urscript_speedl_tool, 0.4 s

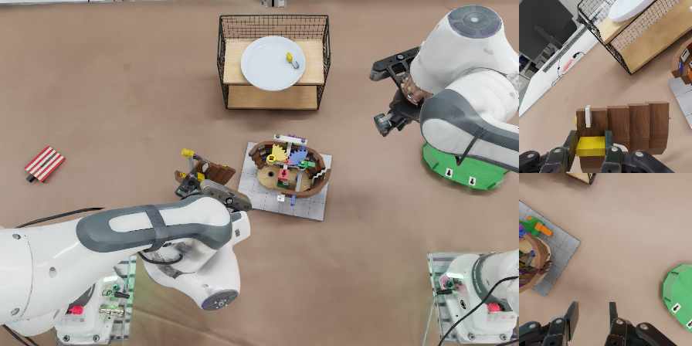R 289 776 371, 2 100 1, 92 -2 39, 34. L -173 855 283, -24 49 84, 75 65 -16, 28. Camera 1065, -3 95 32, 100 3 0

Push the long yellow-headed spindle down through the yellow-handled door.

speedl(in_tool([0.073, -0.249, -0.008, 0.00, 0.01, -0.66]), a=5) # right
rq_move(136) # right
speedl(in_tool([0.003, 0.050, -0.054, 0.27, 0.59, 0.68]), a=5) # left
rq_move(254) # left
